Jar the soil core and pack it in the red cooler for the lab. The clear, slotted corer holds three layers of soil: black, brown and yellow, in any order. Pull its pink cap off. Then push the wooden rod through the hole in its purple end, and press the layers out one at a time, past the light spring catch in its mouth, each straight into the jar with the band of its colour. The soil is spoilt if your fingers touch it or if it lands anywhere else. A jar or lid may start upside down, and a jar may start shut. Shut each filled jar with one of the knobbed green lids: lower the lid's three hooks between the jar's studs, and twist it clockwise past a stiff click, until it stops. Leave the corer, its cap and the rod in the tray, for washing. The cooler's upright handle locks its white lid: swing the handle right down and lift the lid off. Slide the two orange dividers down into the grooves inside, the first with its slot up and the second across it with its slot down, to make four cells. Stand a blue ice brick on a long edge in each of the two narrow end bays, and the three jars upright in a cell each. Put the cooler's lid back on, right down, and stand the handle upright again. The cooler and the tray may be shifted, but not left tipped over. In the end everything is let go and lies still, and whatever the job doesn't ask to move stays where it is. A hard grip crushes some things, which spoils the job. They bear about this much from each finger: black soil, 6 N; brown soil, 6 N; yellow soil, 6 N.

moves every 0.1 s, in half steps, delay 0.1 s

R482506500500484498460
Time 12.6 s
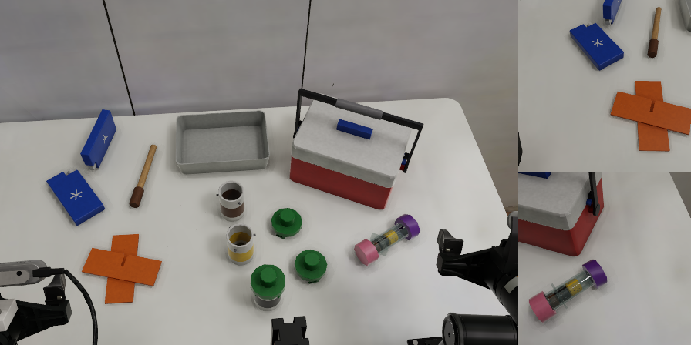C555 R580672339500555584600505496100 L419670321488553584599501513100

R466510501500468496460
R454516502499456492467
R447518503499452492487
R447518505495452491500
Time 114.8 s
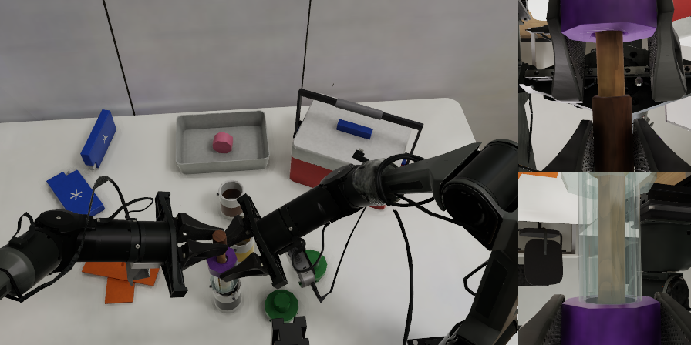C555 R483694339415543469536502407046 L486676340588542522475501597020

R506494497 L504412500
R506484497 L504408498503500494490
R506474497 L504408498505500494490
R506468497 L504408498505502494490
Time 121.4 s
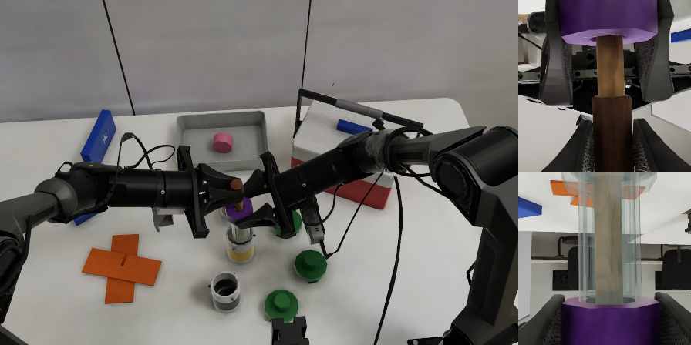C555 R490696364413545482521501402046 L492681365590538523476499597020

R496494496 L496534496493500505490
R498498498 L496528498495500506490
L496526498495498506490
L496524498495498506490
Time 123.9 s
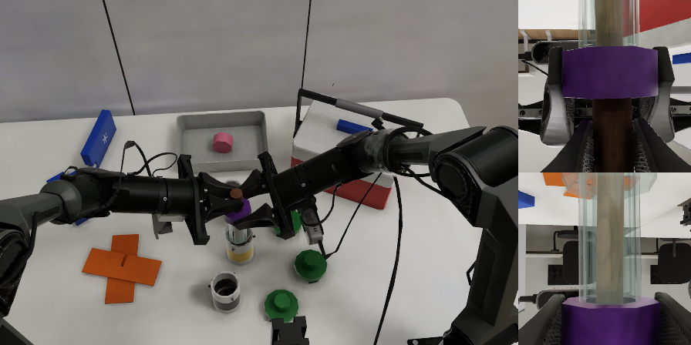C555 R489695363412544480523501403046 L492685364588542522475502597020

R501500506 L500416500
R502502504 L500432500
R502502504 L500428500
R504502504 L500420498
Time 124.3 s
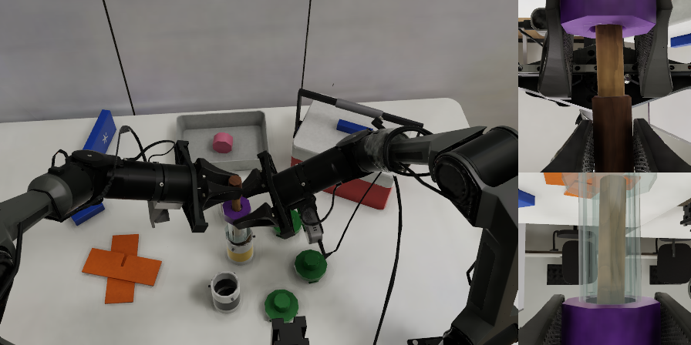C555 R489694363412544480523502403046 L492676364588543522475502597020

R504504502 L500432498
R502498502 L500426496
R502492500 L500420496
R502492500 L500434496
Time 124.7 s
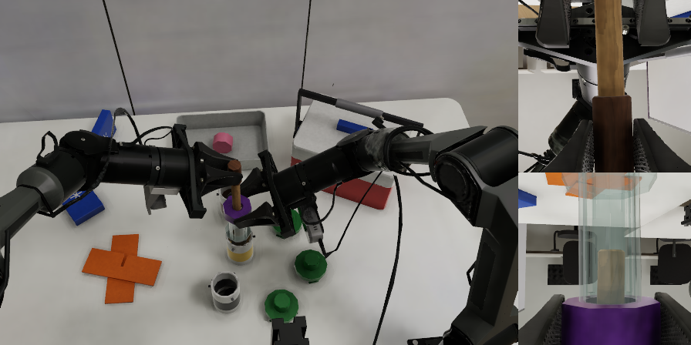C555 R489694364412544480523501403046 L492664365588542523474501597020

R500482500 L501434494
R500476500 L501436494
R498472500 L501434494
R498478500 L501452494
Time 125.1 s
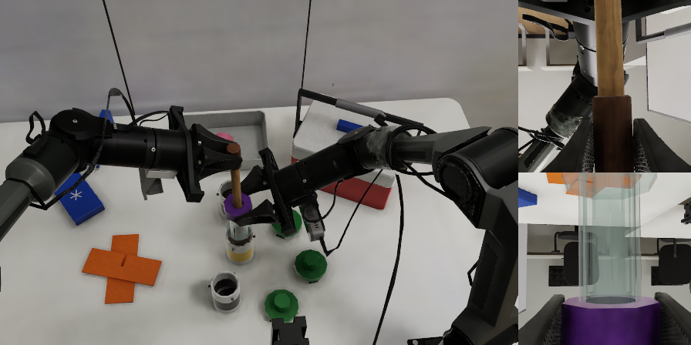C555 R490692364412544481522501403046 L492655365588542523474502597020

R498482498 L501458494
R498482498 L501462492
R498480498 L501462492
R496480500 L501464490
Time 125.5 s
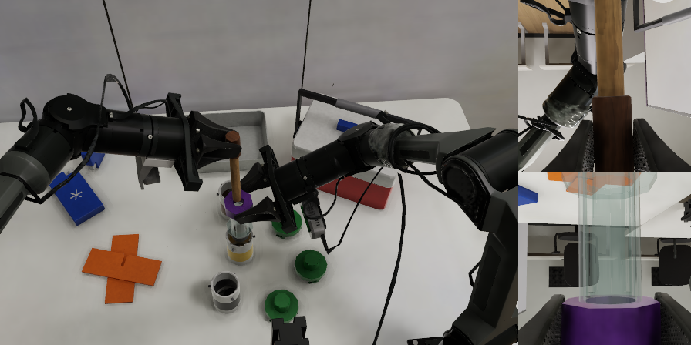C555 R490691364413545481522501403046 L492651365588542523474501597020

R496482500 L501468492
R496482500 L501470492
R498482498 L501470492
R498482498 L501470492
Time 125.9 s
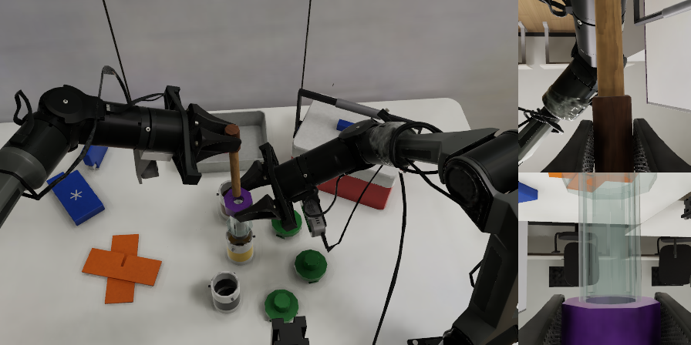C555 R490690364413545481522501403046 L492647365588542523474501597020

R496484498 L501474492
R496486500 L501480492
R496488500 L501486492
R496490500 L501488492
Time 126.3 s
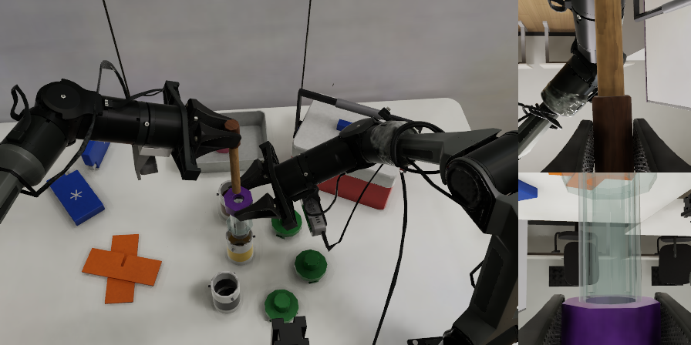C555 R490689364413545481522501403046 L492645365588542523474501597020

R496490498 L501488492
R496490498 L501488492
R498492500 L500492496
R498494500
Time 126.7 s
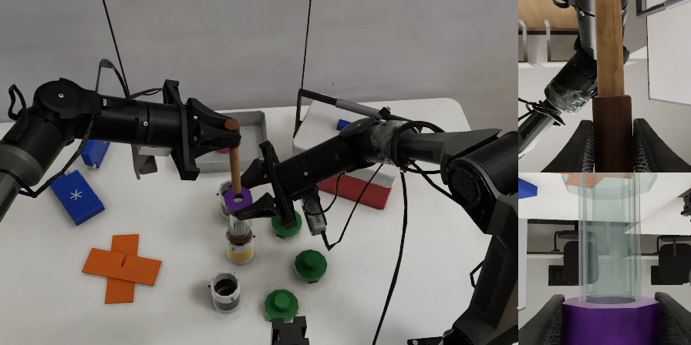C555 R490688364413544480523501403046 L492644364588542522475501597020

R498496500
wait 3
R506498505514494499490
R511496509530490499490
R519494514542484498490
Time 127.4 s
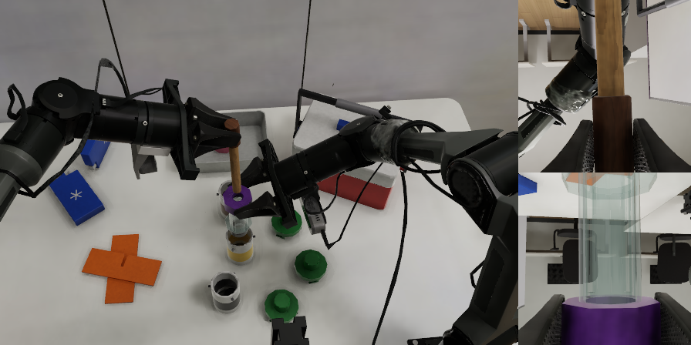C555 R490687364413545480525506403046 L492643364588541522475501597020

R522498520549482497490
R524500524551482495490
R524502524551482493490
R524502526551482493490
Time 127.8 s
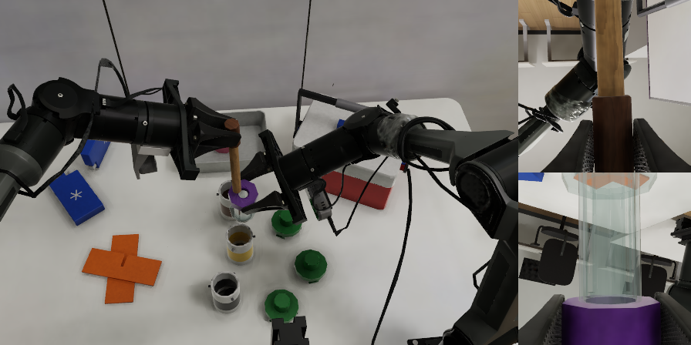C555 R492685365415549481535526410046 L492643364588541522475501597020

R525504529553482493490
R525502529553482493490 L495512510513506507490
R525502529553482493490 L492526521527514515490
R525502529551482493490 L487536529538518522490
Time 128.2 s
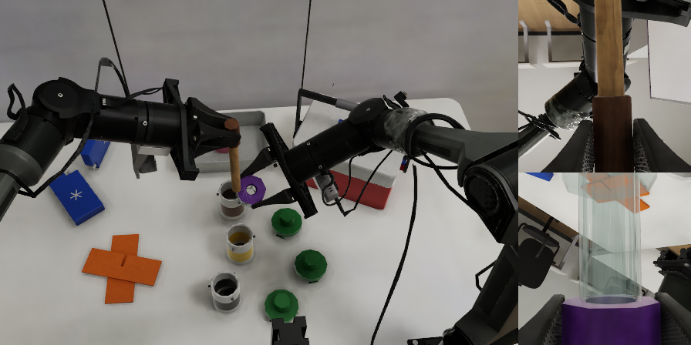C555 R496684367418555485546547424046 L492644364588542522477497597020

R525502531551482493490 L487544535540520524490
R525502532551480491490 L484546537540522524490
R525500532553480491490 L484546539540522524490
R525500532553480489490 L484544539540524524490
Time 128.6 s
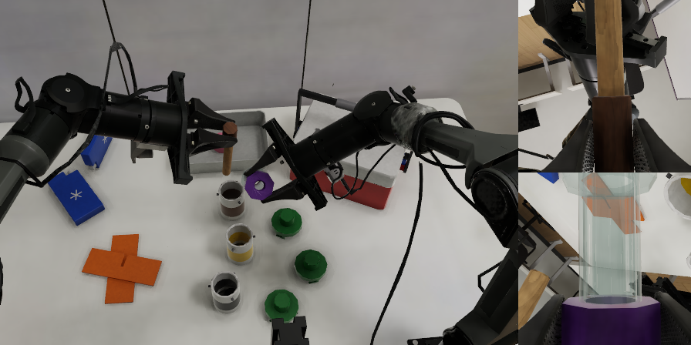C555 R499683370421560489555562445046 L490649369585548521491474596020

R525502532551480489490 L484544539540524524490
R527502535551478489490 L484544539540524524490
R527502535551478489490 L484544537538526524490
R527502535551478489490 L484544537538528524490
